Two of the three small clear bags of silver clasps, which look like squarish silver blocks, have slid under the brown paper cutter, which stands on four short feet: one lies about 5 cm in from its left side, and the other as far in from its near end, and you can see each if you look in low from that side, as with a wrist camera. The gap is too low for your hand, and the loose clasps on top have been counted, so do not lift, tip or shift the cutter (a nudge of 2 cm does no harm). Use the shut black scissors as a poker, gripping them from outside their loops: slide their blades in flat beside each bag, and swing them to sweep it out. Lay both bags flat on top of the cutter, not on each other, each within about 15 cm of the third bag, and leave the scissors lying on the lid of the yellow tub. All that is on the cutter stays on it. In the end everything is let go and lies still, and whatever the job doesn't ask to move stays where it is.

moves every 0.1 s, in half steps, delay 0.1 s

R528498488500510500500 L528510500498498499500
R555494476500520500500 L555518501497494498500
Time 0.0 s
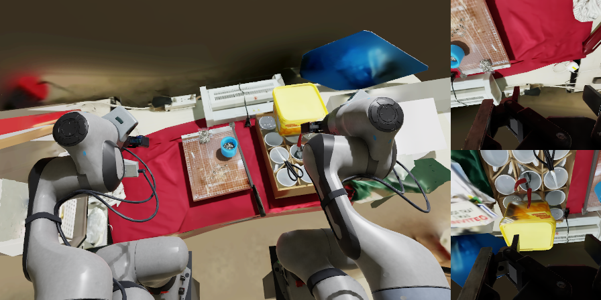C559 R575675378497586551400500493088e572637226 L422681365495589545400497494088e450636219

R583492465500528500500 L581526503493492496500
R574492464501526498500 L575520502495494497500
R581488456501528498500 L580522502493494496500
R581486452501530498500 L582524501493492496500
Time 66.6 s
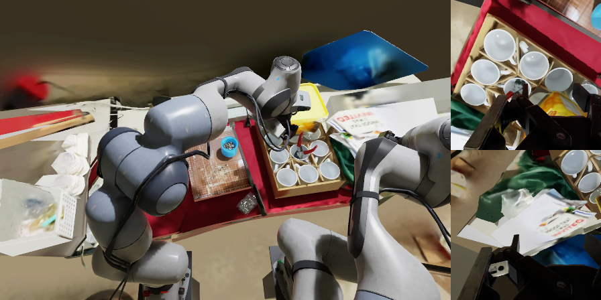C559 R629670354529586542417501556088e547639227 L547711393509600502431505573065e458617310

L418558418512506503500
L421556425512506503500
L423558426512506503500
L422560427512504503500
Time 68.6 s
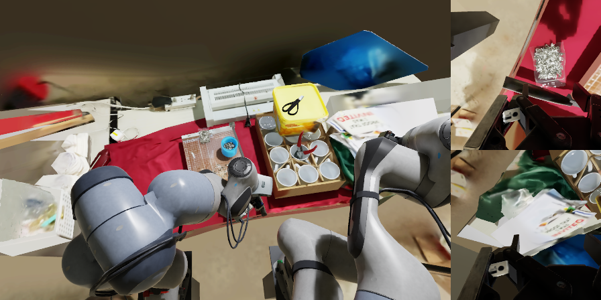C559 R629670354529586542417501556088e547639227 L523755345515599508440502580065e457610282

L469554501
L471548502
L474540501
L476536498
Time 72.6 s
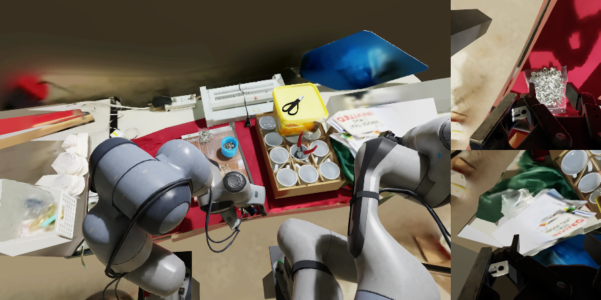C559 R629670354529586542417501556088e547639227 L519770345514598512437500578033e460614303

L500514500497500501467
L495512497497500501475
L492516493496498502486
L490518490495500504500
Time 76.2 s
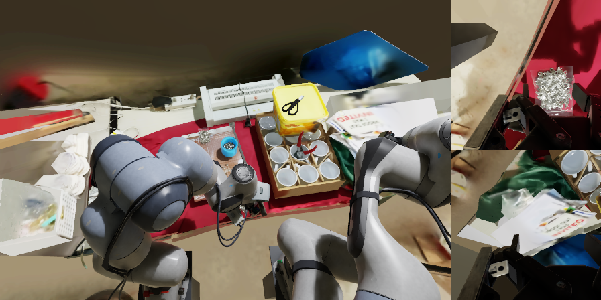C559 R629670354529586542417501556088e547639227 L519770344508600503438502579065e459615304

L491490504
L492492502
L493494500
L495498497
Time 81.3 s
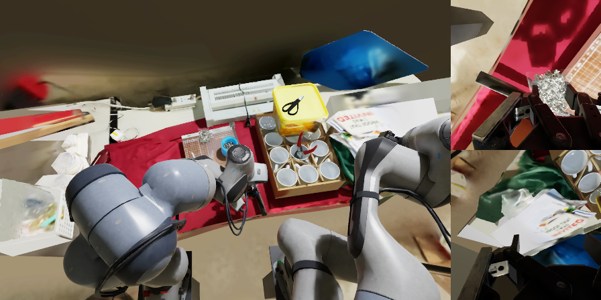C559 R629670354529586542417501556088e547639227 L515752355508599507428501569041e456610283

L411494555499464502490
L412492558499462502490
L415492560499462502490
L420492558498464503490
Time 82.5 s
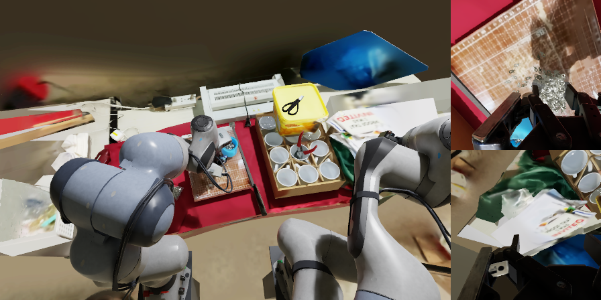C559 R629670354529586542417501556088e547639227 L482750384502599510402500521041e451611293

L434496563497466501490
L434494566496466500490
L433494568496464500490
L434492566496464500490
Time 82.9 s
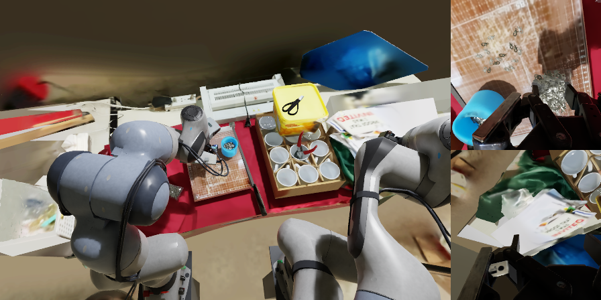C559 R629670354529586542417501556088e547639227 L472750394500599510400500503041e447612300

L433498568497462501490
L438502564497464501490
L446504557498466499490
L464516539497478498490
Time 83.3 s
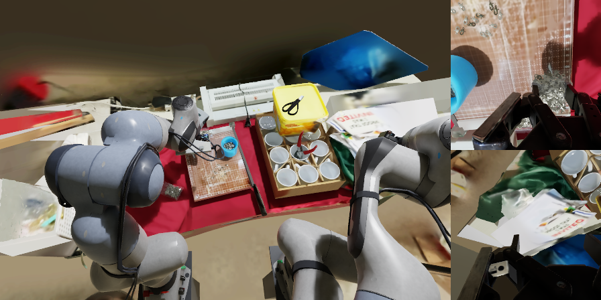C559 R629670354529586542417501556088e547639227 L462751404498599510401500484041e443614307

L480526523497488501490
L490528513
L498526508
L499518509
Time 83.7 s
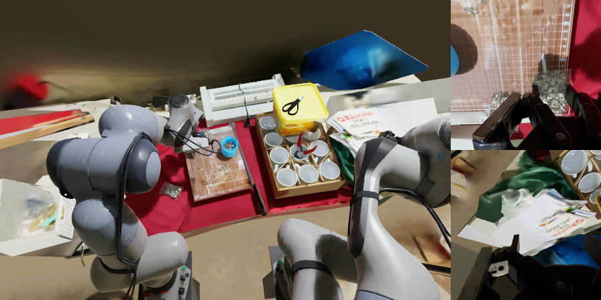C559 R629670354529586542417501556088e547639227 L458756407497600508403499476041e440617314

L499512509
L499508509
L500506507
L502506508
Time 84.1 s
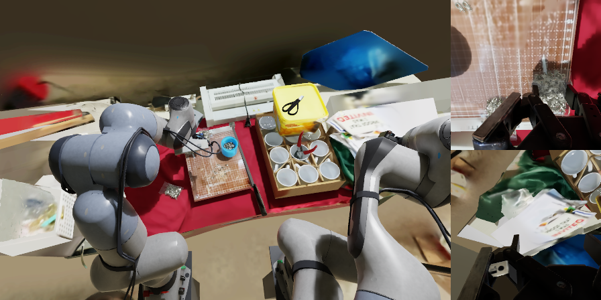C559 R629670354529586542417501556088e547639227 L457760408498600508403499476041e439619317

L502504508
L503498506
L503494506
L503490506
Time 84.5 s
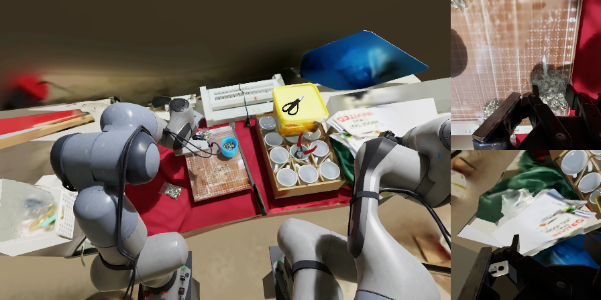C559 R629670354529586542417501556088e547639227 L457762408498600508403499476041e438620319

L502490504
L502490504
L502490504
L502490504
L501492503
L500492500
L498494499
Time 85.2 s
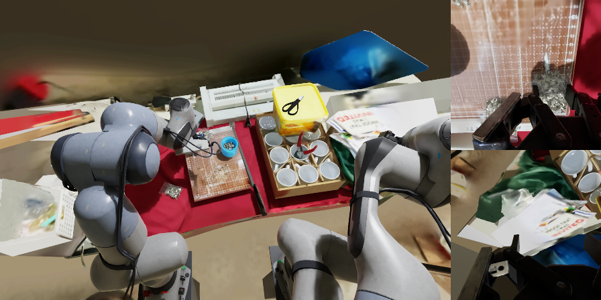C559 R629670354529586542417501556088e547639227 L457761409498600508403500476041e438620319

L499496497
L499496497
L499496497
L499496497
L498496496
L498496496
L498496496
L498496496
L498496496
L499498495
L499500495
L499500495
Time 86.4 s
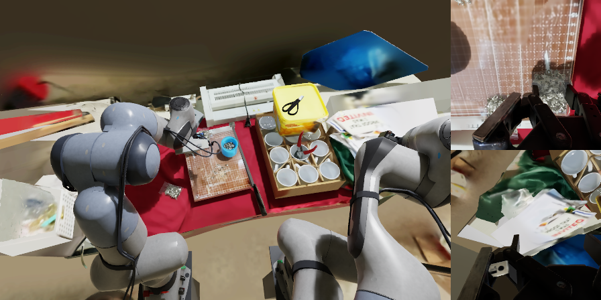C559 R629670354529586542417501556088e547639227 L457761410498600509403500476041e439619318

L500502493
L500500496
hold
hold
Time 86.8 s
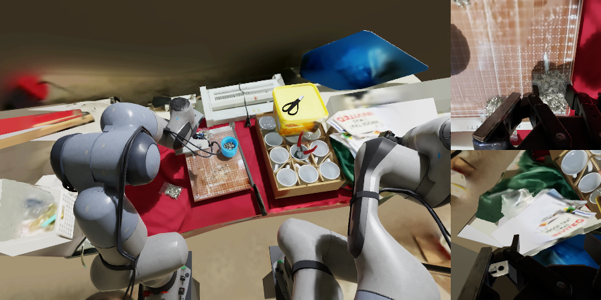C559 R629670354529586542417501556088e547639227 L457761409497600509403500476041e439619318

hold
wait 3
L501500498498500499515
L501500498498500499515
L500500500499500497515
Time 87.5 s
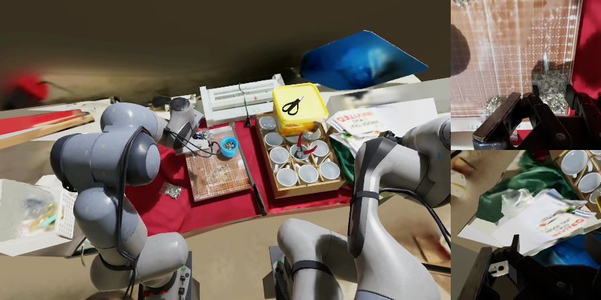C559 R629670354529586542417501556088e547639227 L457761409497600509403499476042e439619318

L502500501501500498511
hold
hold
hold
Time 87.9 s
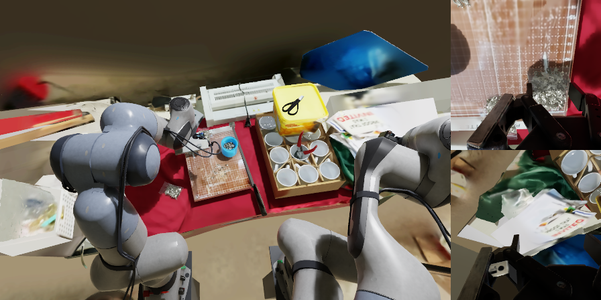C559 R629670354529586542417501556088e547639227 L457760409497600509403499476055e439619318

hold
hold
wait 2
L498460499
L498416496
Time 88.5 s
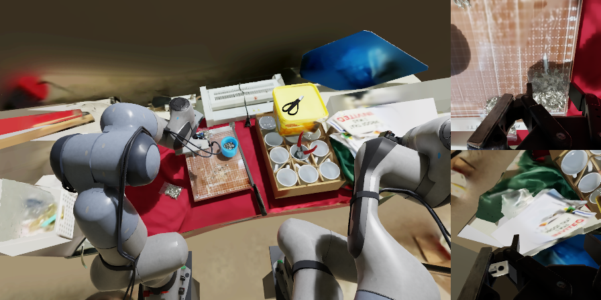C559 R629670354529586542417501556088e547639227 L457760409498600508403500476055e439619317

L487410474498488499512
L473416450496476502512
L463448423496464502512
L460480405495458501500
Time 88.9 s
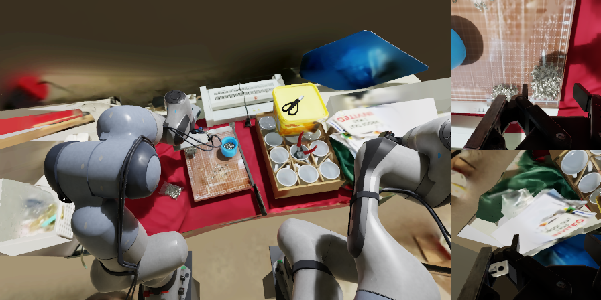C559 R629670354529586542417501556088e547639227 L457750407500600508405502470067e441615309

L467498421496464502500
L468506419495462501500
L469504422497456501500
L474502441498464499500
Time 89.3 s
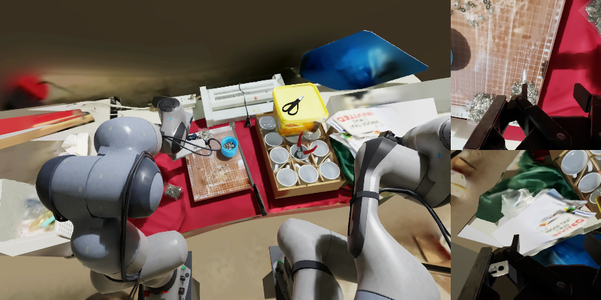C559 R629670354529586542417501556088e547639227 L452749394499600505412501453068e444612299

L469500434500460500500
L465498429500456500500
L468496443501464503500
L466496434501462503500
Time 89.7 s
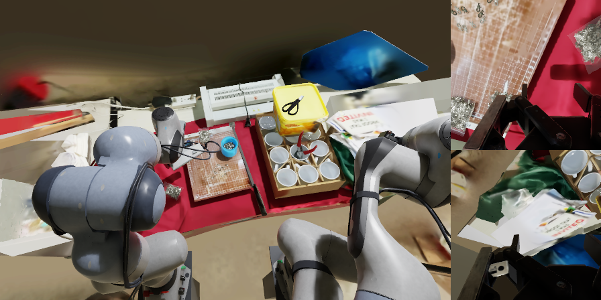C559 R629670354529586542417501556088e547639227 L448751382500600502423501436068e447610292

L466498430501458503500
L473496443502464501500
L468498435500460500500
L465500432500456500500
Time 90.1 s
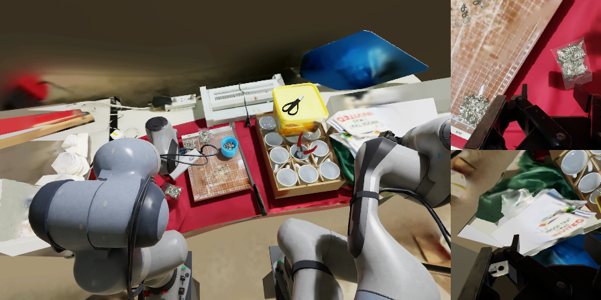C559 R629670354529586542417501556088e547639227 L445752374500600501434501425068e449609286

L473498447499464502500
L472512449501466503500
L476522454501468503500
L481520466502474501500
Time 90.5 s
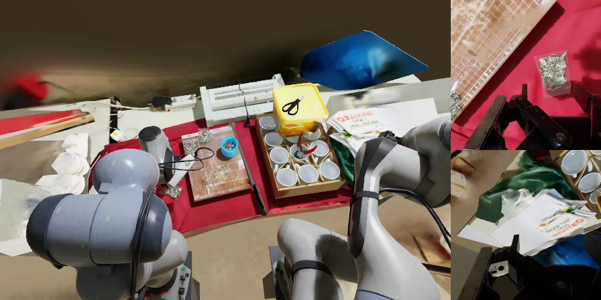C559 R629670354529586542417501556088e547639227 L441754364501600499448500415068e451609280

L487530479502482501500
L492532493502490501500
L496536502502494501500
L500540507
